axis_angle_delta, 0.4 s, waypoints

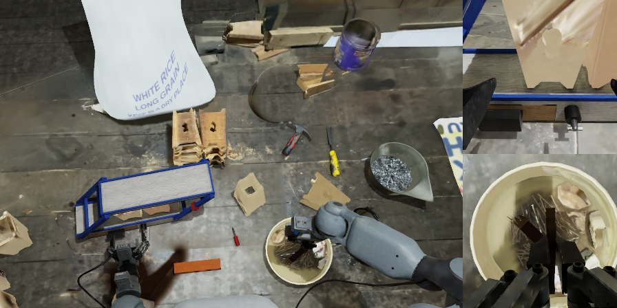R 350 -253 171, 3 18 -98, 99 -13 1, 7. L 422 333 148, 93 14 -34, 15 -99 0, 96. Camera 68 -4 1494, 43 -3 -90, -5 -100 1

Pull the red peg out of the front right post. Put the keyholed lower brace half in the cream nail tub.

right position: -0.2 -0.2 -5.4; rotation: -0.72 0.63 0.30 0.5; gripper: 0.6
left position: 0.1 0.1 0.1; rotation: 0.30 -0.77 0.57 0.2; gripper: 9.7
